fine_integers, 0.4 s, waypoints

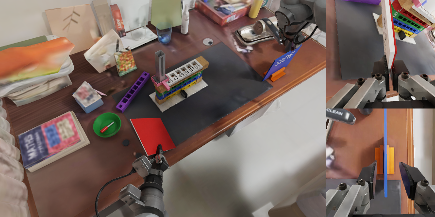R 602 -448 195, 6 -50 -87, -99 -12 0, 34. L 478 208 117, 75 -48 -45, -10 -75 65, 3. Camera 231 308 814, 47 -22 -86, -44 -90 -1
60223,-44843,19539,20547,-18157,5547,3446,47760,20840,11655,22029,2692,10513,333

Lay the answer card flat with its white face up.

60218,-44837,19545,20548,-18156,5531,3456,51143,33809,17574,26083,-18,12466,0
